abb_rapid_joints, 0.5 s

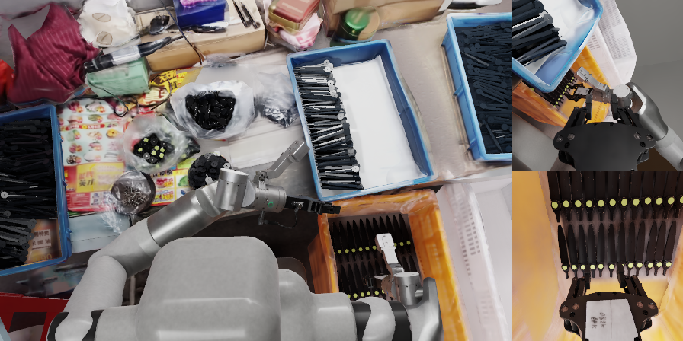R joints -49 23 18 -102 8 45 23, 120 -403 -174, 21 3 -98, 10 -100 -1, 39. L joints -28 9 57 -106 -111 46 39, 258 -224 159, -4 -88 -47, -44 -41 80, 27. Camera 25 -38 1141, 32 -2 -95, -3 -100 1
T_ROB_R: MoveAbsJ [-48.7,23.5,17.9,-102.3,7.8,44.8,22.7], vmax, fine, tool0;
T_ROB_R: g_MoveTo 38.9;
T_ROB_L: MoveAbsJ [-27.5,9.4,57.1,-106.1,-110.8,45.7,39.1], vmax, fine, tool0;
T_ROB_L: g_MoveTo 27.0;

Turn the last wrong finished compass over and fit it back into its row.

T_ROB_R: MoveAbsJ [-53.7,23.5,21.0,-105.5,8.6,44.0,23.8], vmax, fine, tool0;
T_ROB_R: g_MoveTo 40.3;
T_ROB_L: g_MoveTo 28.2;
